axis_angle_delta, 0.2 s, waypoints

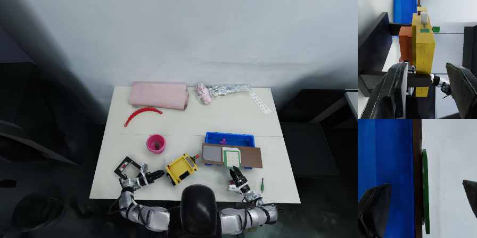R 259 -232 98, 88 48 0, 0 0 100, 77. L 228 162 95, 44 -90 -1, 1 0 100, 43. Camera 15 51 1146, 47 3 -88, 4 -100 -1

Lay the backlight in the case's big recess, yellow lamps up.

right position: 0.0 0.0 0.0; rotation: 0.16 -0.98 -0.15 0.1; gripper: 7.2
left position: 0.0 0.0 0.0; rotation: 0.64 0.22 -0.73 0.1; gripper: 4.2
